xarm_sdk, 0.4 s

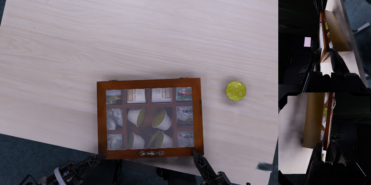R 172 -113 70, 68 69 -25, 20 15 97, 21. L 110 113 70, 69 -69 -21, -20 10 -97, 22. Camera 279 60 738, 1 0 -100, 25 -97 0
right.set_servo_cartesian([172.5, -113.2, 70.0, 104.4, -2.2, 135.2])
right.set_gripper_position(218)
left.set_servo_cartesian([110.5, 113.1, 69.6, -102.3, -4.4, -134.2])
left.set_gripper_position(225)

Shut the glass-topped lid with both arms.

right.set_servo_cartesian([158.4, -126.1, 67.7, 103.6, -2.0, 135.4])
right.set_gripper_position(228)
left.set_servo_cartesian([97.3, 127.0, 67.7, -101.6, -3.3, -134.1])
left.set_gripper_position(229)
